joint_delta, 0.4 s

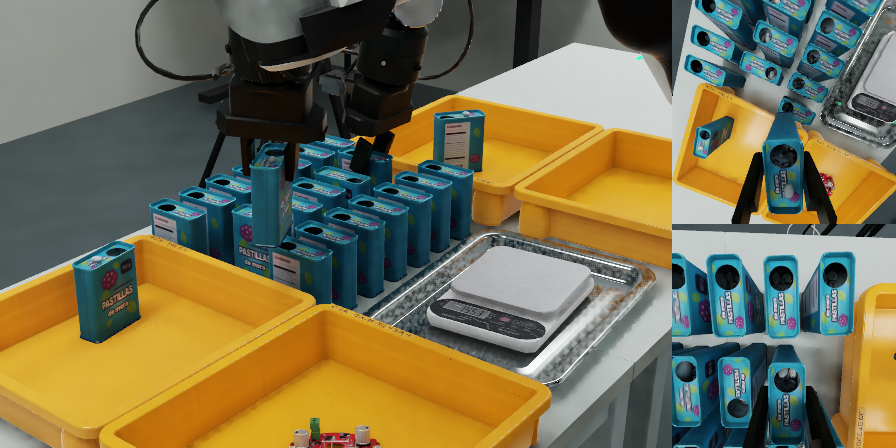R joints -83 -35 69 -63 -62 64 -36, 479 -98 104, 38 1 -93, 3 -100 0, 34. L joints -64 71 -47 -108 73 75 99, 382 214 212, 18 -32 -93, -88 -47 -1, 34. Camera -419 1098 668, 57 -71 -41, -78 -62 0

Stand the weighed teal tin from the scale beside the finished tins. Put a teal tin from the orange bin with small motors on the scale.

R510519505534505480488492 L498469479405447532377490
